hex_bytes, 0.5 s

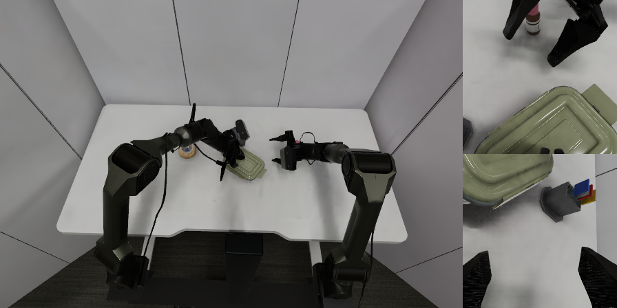R 161 839 583, -69 57 45, -15 -72 68, 69. L 38 811 538, 58 81 11, 19 0 -98, 0. Camera 910, 0 83 56, 100 0 0

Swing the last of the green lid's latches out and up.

85178C88D84B8628244C4800800800800800800FFF
